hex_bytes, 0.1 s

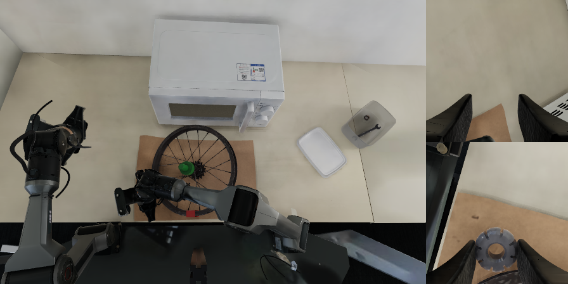R -184 912 96, -25 97 -8, -30 1 95, 38. L -350 729 265, -14 89 44, 34 -37 87, 41. Camera 984, 5 95 32, 100 -6 0

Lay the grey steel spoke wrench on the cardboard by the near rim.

7D5807872800800800FFF800800800800800800932
